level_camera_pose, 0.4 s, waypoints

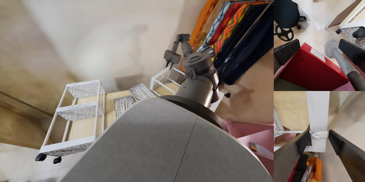R 365 637 889, 1 100 2, -66 -1 75, 45. L -644 564 -101, -3 100 4, 60 -1 80, 94. Base. Head -53 52. Camera 843, 0 77 64, 100 0 0
R591659472501600502434499575045 L339641225497600504560499580094 B500500500 E500500

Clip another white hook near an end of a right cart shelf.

R591659472501600502434499575050
